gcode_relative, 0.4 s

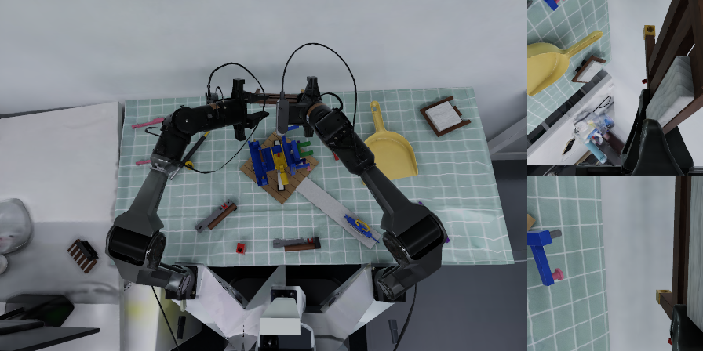R 444 -56 300, 69 23 -68, 71 -4 71, 10. L 410 41 338, 45 -74 -50, 71 -4 70, 36. Camera 0 -11 1062, 30 6 -95, 1 -100 -6

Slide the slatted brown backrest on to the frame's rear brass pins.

T1 G91 G1 X0.0 Y0.0 Z0.0 A0.0 B0.0 C0.0 S0.0
T2 G91 G1 X11.0 Y-16.7 Z-12.9 A0.0 B0.0 C0.0 S36.8
